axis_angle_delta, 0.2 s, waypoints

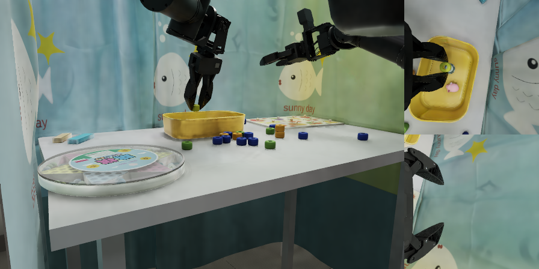R 591 -225 219, 94 15 -29, 16 -99 -1, 92. L 501 139 89, 34 5 -94, 9 -100 -2, 26. Camera -363 626 194, 84 -50 -19, -51 -86 0

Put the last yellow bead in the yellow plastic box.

left position: 3.0 1.3 -1.2; rotation: -0.07 -0.17 0.98 6.0; gripper: 1.5
